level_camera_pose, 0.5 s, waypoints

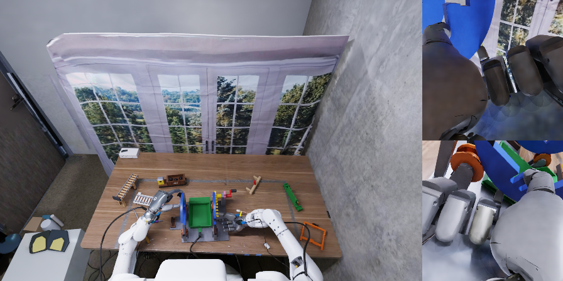R 11 1231 573, -100 0 -5, 0 -99 11, 38, tips -75 -138 227, -73 -187 229, -35 -148 128, -15 -150 123, 1 -156 117. L -182 1109 640, 85 41 33, -6 -56 83, 46, tips -61 143 221, -62 201 222, -27 155 120, -5 155 118, 13 161 109. Camera 1312, -1 71 70, 100 1 0
R503808393400500495500401511038t500500500i500500500m500500500r500500500l500500500 L455777410585541533494444583046t500500500i500500500m500500500r500500500l500500500

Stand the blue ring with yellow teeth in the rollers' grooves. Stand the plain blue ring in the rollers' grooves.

R503810395400500495500400504000 L455779410585541533495444583000i500499500
